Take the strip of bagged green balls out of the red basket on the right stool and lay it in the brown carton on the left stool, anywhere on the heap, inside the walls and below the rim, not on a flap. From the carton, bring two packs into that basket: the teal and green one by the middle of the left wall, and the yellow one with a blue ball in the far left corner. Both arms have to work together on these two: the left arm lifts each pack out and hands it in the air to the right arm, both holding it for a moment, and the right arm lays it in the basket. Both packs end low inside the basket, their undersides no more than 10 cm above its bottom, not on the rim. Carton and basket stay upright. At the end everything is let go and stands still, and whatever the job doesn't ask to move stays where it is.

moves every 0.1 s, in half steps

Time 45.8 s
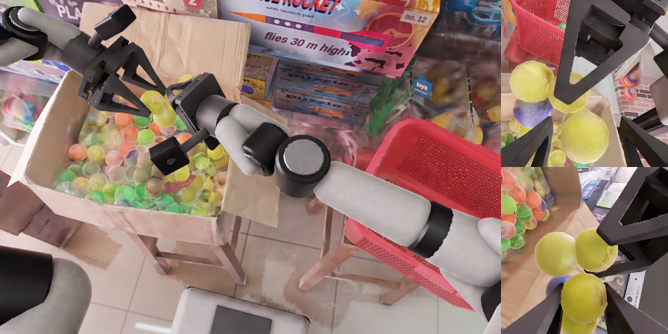C566 R469623336432543559466410526034e574599255 L463622332580545461474468409057e395565271

hold
hold
L472478513
L443458526
L428442536506494501500
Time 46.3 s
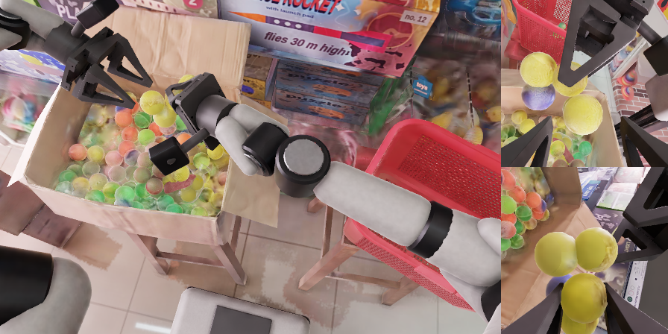C566 R469623336432543559466410526034e574599255 L456618335580545461475467409057e395564270

L435436528511490502500
L436434524511486503500
L436428524513484503500
L464452513511490502500
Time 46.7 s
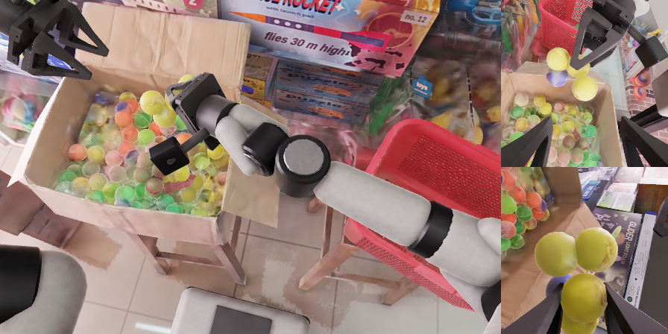C566 R469623336432543559466410526034e574599255 L443606340583549473485473405057e393561265

L490478502506498501500
L503498497
hold
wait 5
R514504509498506499490e501498498
